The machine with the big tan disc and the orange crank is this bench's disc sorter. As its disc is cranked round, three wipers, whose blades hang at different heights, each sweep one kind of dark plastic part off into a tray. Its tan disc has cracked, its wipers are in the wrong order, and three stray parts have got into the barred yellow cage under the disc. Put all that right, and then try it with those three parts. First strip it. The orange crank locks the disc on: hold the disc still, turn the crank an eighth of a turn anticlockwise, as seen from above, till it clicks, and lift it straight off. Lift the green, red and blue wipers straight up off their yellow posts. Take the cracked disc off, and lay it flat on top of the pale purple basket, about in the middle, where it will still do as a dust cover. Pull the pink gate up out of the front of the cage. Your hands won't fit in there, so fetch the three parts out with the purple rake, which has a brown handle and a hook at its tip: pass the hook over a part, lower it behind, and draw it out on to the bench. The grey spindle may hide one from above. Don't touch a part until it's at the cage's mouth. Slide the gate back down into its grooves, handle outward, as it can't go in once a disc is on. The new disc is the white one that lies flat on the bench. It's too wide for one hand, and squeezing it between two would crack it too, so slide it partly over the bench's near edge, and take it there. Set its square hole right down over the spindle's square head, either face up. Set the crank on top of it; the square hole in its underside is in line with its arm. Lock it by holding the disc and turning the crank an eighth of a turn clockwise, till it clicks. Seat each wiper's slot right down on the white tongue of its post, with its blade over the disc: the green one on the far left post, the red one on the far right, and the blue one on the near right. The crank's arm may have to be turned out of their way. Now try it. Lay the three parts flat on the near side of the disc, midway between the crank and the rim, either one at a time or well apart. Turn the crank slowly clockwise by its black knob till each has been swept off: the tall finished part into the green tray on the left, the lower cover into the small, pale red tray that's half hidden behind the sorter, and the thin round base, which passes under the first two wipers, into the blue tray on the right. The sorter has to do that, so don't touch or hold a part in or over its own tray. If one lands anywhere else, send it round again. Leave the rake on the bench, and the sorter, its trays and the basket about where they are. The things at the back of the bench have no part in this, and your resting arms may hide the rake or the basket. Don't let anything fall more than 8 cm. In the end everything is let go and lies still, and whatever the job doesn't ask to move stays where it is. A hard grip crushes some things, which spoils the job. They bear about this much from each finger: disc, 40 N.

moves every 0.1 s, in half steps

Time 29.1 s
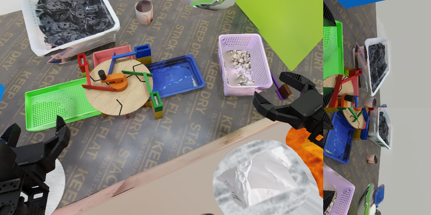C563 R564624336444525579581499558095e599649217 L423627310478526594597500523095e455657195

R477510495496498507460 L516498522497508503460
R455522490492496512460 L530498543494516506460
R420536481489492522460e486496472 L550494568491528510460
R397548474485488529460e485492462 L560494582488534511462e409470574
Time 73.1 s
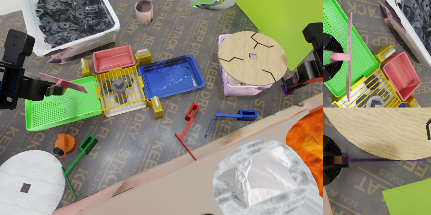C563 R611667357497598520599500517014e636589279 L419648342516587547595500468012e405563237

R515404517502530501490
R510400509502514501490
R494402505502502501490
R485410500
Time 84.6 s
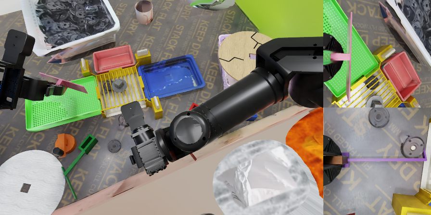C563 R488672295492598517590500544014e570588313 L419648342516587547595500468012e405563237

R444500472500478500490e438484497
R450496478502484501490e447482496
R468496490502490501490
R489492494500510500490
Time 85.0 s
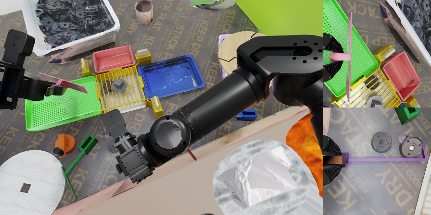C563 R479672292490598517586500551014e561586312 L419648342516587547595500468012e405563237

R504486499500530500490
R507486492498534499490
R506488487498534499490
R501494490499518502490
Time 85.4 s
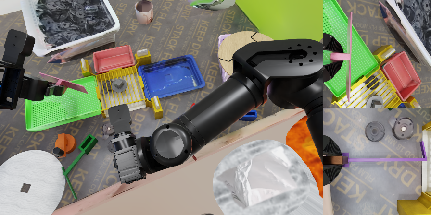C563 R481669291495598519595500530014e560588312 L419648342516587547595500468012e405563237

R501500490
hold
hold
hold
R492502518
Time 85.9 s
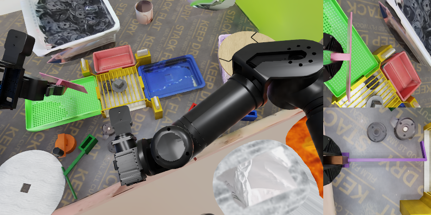C563 R480669291494598518595500530014e560589312 L419648342516587547595500468012e405563237

R484502537500502500490
R477498558503506499490
R471498566502506501490
R468498567502506501490
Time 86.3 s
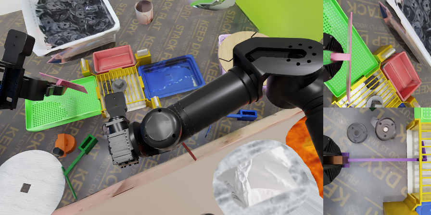C563 R477669300495598519596500528014e559588312 L419648342516587547595500468012e405563237

R470498568500508500490
R469496564500506500490
R474496563502506501490
R471496564502506501490e481514494
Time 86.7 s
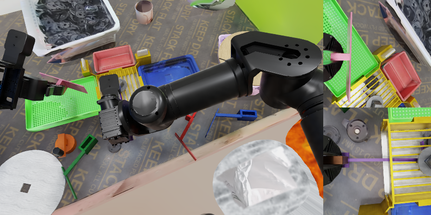C563 R470669315496598520597499523014e555587311 L419648342516587547595500468012e405563237

R468498567500506500490e475520492
R470502562499506502490
R473500559500506500490
R485506533
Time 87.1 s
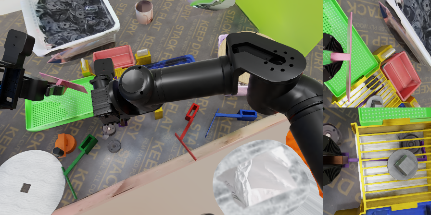C563 R465670327497598520598499520014e550590309 L419648342516587547595500468012e405563237

R492512512
R498518499e499524496
R501520498e501526496
R495512490
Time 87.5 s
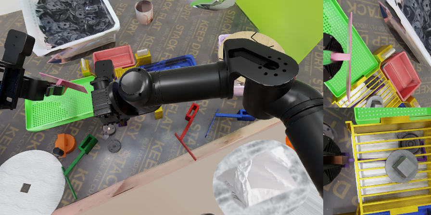C563 R465673327497598520598499520014e549593308 L419648342516587547595500468012e405563237

R490502486
R507498483499492502490
R529500482499484502490
R542500486500480500490
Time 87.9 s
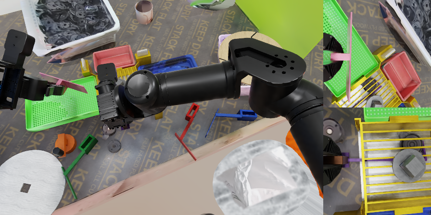C563 R467673325495598519597500524014e553593309 L419648342516587547595500468012e405563237

R541498482500476500490
R543498476500478500490
R546498473501482498490
R541498465500486500490
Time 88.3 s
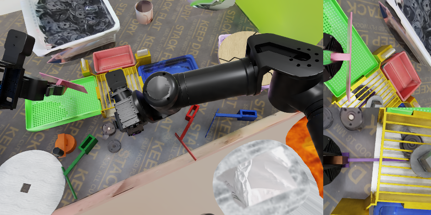C563 R477673319492598518592500540014e563592312 L419648342516587547595500468012e405563237

R537498462500490500490
R536500459500492500490
R536502461500492500490
R538502460500492500490e530486503
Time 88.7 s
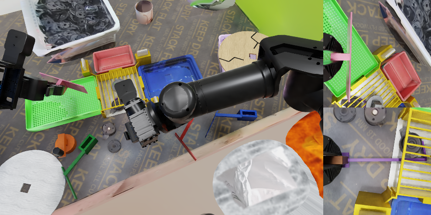C563 R484673312491598518589500545014e571591313 L419648342516587547595500468012e405563237

R538500460500492500490e530484503
R536498459501494498490
R535500455501496498490
R528502452
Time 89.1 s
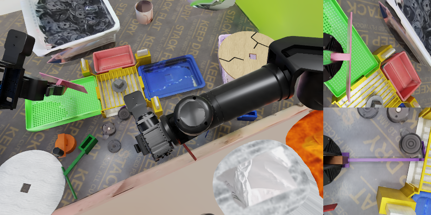C563 R491673303491598518588499548014e577590313 L419648342516587547595500468012e405563237

R525502453
R524502451e508492501
R526504445e506490502
R522502450
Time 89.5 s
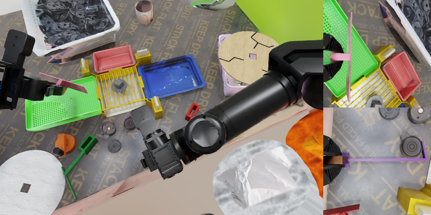C563 R496673293491598518588499548014e578590313 L419648342516587547595500468012e405563237

R521502454
R519504460
R519504460e495490503
R512502476e493484502
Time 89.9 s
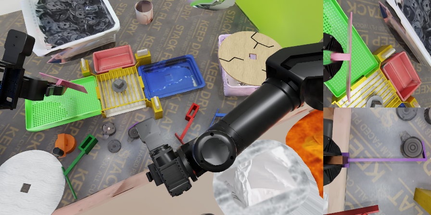C563 R500674286491598518588499548014e578590313 L419648342516587547595500468012e405563237

R502500492
hold
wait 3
R507486504 L522504497500492500490
R514472509500498500490 L544506493500486500490
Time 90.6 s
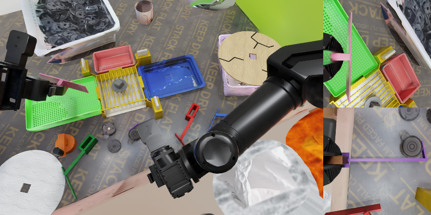C563 R501672286491598517587499549014e580587313 L422648341513587548596500473012e405563237

R525446500499492502490 L581510484499478496490
R535428488499488502490e543436497 L600512482499468496490
R555438499501482503490e569432488 L616516478499468496490
R572456517504474501490 L620518477499468496490e503540518
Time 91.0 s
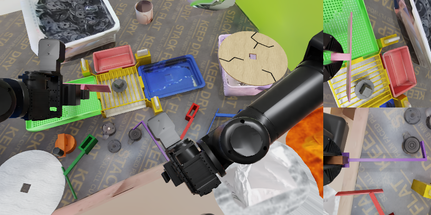C563 R510661285488598516581500558014e592578310 L440651338502586550600498498012e405566239

R598478535503468499490 L621520476500466494490e509548526
R608490549502464501490 L626520475501466492490
R615496555500464500490 L615518476499470496490
R614496557501464498490 L604518476497474495490
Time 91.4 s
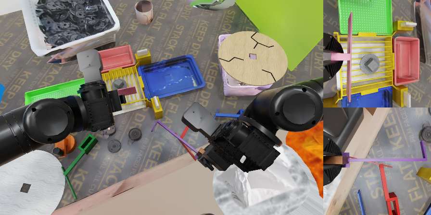C563 R533659294484598512561500579014e618574297 L463654334492586550597495525012e409574246

R613494559503464499490e594520423 L568526484499484496490
R613494561502464501490e579526424 L537534491499494497490e514540517
R610496564500468500490 L509522497e505528506
R609494566500472500490 L506508500
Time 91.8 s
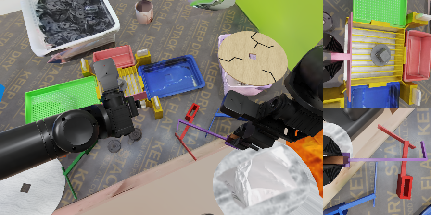C563 R554659304482598507539500592014e633577284 L469659332490587548595494530012e412580250

R608494570502474501490 L501496503
R617496575503472499490e557528401 L501498503
R632494586501472498490e555528394
R650494596499470497490e548522396
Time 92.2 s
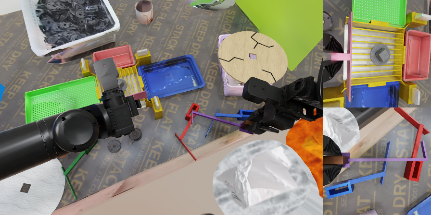C563 R566659316478597507528499596014e640580273 L469659332490587549595494530012e412580250

R670494604498468493490e540510406
R695498606497466489490e530502426
R704504598495468484490e517496453
R691514586495474482490e505494483
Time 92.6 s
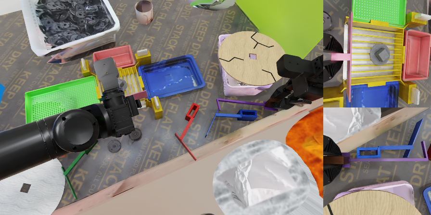C563 R593658337478597503507499600014e645581263 L470659332490587549595494530012e412580250

R617534554497490491490
R549548530
R517562512
R508572501
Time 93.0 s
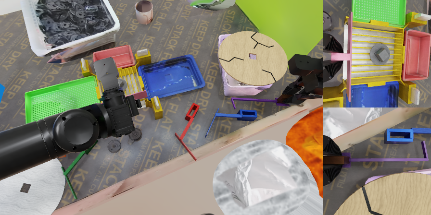C563 R604668344480598502504499600014e644582265 L470659332490587549595494530012e412580250

R502554494
R504534495
R502514501
R501506498
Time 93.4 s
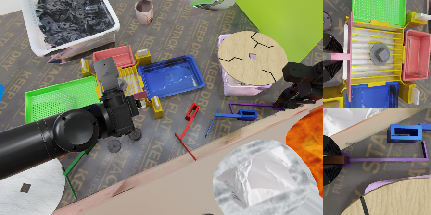C563 R605674343480598501504500600014e643583267 L470659332490587549595494530012e412580250

hold
hold
L499506497
L497512495
L498518493
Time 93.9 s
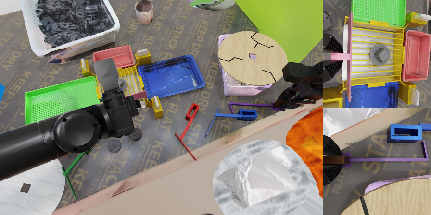C563 R605675343480598501504500600014e643583267 L469659333490586549595494530012e412581250

L500520494
L495514494
L491508495
L495510496498500506490
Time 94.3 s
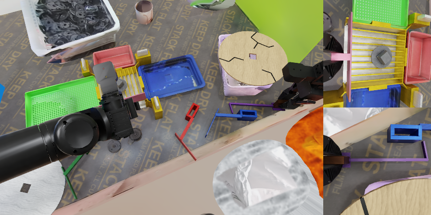C563 R605675343480598501504500600014e643583267 L468662332490587549595495530012e412582250

L501514498496502513490
L503518499497502510490
L499518502
L500518500
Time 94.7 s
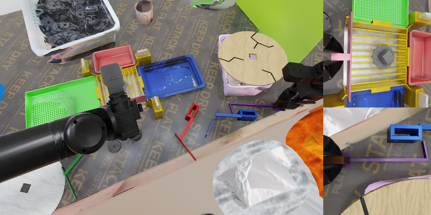C563 R605675343480598501504500600014e643583267 L469664332486586548596500529012e414582252

L501518498
L501518498
L501522498
L501522498
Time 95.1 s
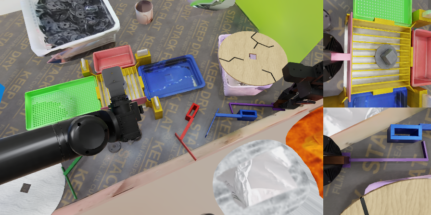C563 R605675343480598501504500600014e643583267 L469668332485586548596500529012e415584252

L499520497
L501518498
L501514498e500518500
L501514498e501518498
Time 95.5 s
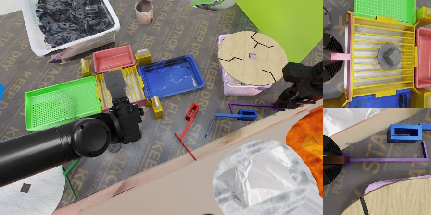C563 R605675343480598501504500600014e643583267 L469671332485586548596500529012e415586252

L500516500
L500512500
L501506498
hold
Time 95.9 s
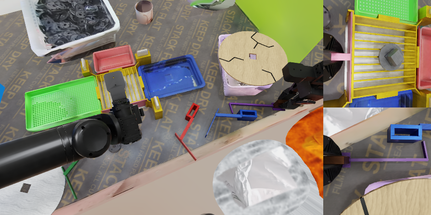C563 R605675343480598501504500600014e643583267 L469672332485587548596500530012e415588252

hold
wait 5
R500500500500498500518 L500500500500500500520
R500500500500498500518 L500500500500500500520
R500472500500502500516 L498478499500500500517
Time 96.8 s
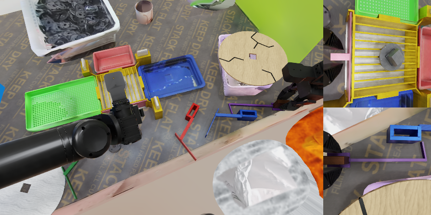C563 R604674343480598501504500600027e643582266 L469672332486587548596500529026e415587252

R501444498500502500507 L498456499500500500507
R482412490505520512500 L479440493496512501540
R466398476506540521500 L459442483492524504540
R466408475507536519500 L429440478490534505540
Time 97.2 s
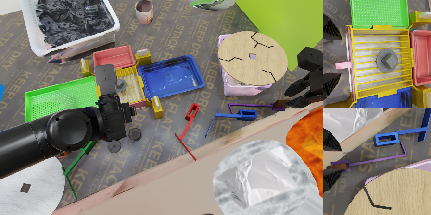C563 R602660340473596505521501598031e646581259 L465664329489588545598502520057e411580248

R467424479505528516500 L420442466486544504522
R482458490503516509500 L404450465486542506511e463460444
R496484501e502490492 L406458466485542508500e474474456
Re501490498 L410472467484544505500
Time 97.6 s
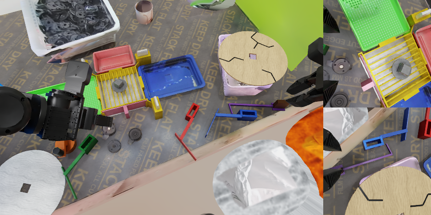C563 R597650337467594511533501595031e647580254 L446655319502594534598505480079e403571236

L409478469486544506500
L410486465486542506500
L415490465486544506500
L417494463484544505500
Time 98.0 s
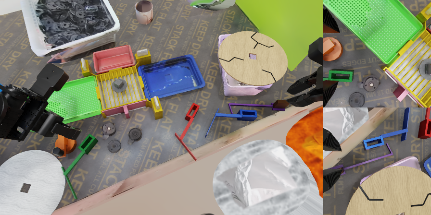C563 R597650337467594511533500594031e647580254 L428654312508597521586505449079e400569231

L419498457482548505500
L409510450481550507500
L401520443479552508500e483492455
L401540441479550508500
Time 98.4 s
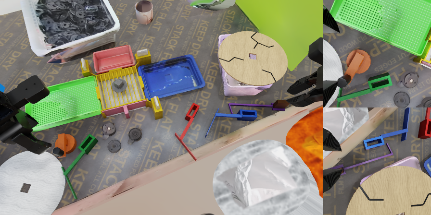C563 R598650337467594511533500594031e647580254 L411656303509599505561499421079e397567224

L411556451482546505500
L413566456484542505500
L417574459484538505500
L438564465486528504500
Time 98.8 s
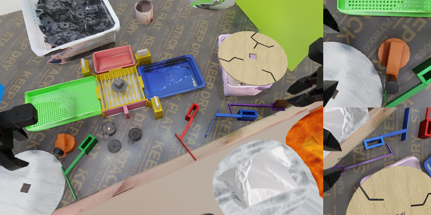C563 R598650337467594511533500594031e647580254 L394669294505600492533491406079e396571221

L452548474491518503500
L476524488496510501500
L491508495
hold
